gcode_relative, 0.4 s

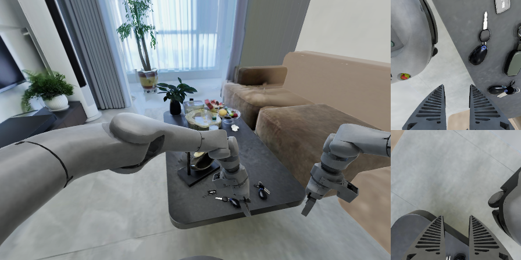R 420 -477 89, -2 -2 -100, -69 73 0, 58. L 431 -220 91, -12 -39 -91, 95 -30 0, 57. Base. Camera 45 23 753, 84 -3 -55, -3 -100 0

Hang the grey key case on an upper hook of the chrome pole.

T1 G91 G1 X0.0 Y0.0 Z0.0 A0.0 B0.0 C0.0 S58.7
T2 G91 G1 X0.0 Y0.0 Z0.0 A0.0 B0.0 C0.0 S57.9
M100 (base) 16.3 -10.3 1.0
